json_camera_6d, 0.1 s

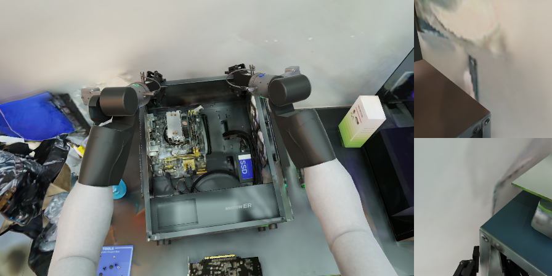R 67 -178 839, -47 -28 83, 8 93 36, 25. L -128 -157 813, 27 -35 90, -8 -94 -34, 12. Camera 878, 0 -50 -86
{"right": {"position": [0.067, -0.178, 0.839], "rotation": [0.876, -0.240, 0.418, 0.083, 0.930, 0.358], "gripper": 0.025}, "left": {"position": [-0.128, -0.157, 0.813], "rotation": [-0.960, -0.020, 0.278, -0.078, -0.937, -0.340], "gripper": 0.012}}

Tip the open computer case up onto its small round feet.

{"right": {"position": [0.068, -0.180, 0.829], "rotation": [0.876, -0.240, 0.419, 0.084, 0.930, 0.359], "gripper": 0.000}, "left": {"position": [-0.130, -0.163, 0.808], "rotation": [-0.961, -0.020, 0.276, -0.083, -0.931, -0.356], "gripper": 0.000}}
